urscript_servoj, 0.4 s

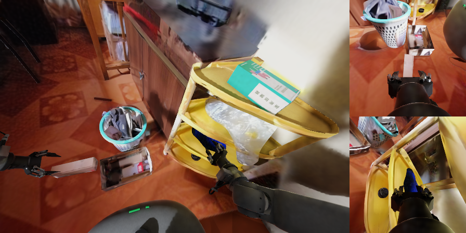R joints -81 7 -5 124 22 -29 39, 405 -360 318, 85 -6 -52, 44 -44 78, 52. L joints -15 -37 111 -51 -60 -29 45, 453 396 154, 11 -53 -84, -98 -20 0, 78. Camera 181 -17 909, 56 -25 -79, -18 -97 18
servoj([-1.4137, 0.1218, -0.0787, 2.1615, 0.3926, -0.5024, 0.6762]) # right
rq_move(118) # right
servoj([-0.2639, -0.6431, 1.9301, -0.8885, -1.0536, -0.5020, 0.7777]) # left
rq_move(50) # left

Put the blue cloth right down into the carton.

servoj([-1.3970, 0.1427, -0.0750, 2.1424, 0.3805, -0.5098, 0.6514]) # right
rq_move(119) # right
servoj([-0.2639, -0.6430, 1.9301, -0.8913, -1.0514, -0.5036, 0.7766]) # left
rq_move(49) # left
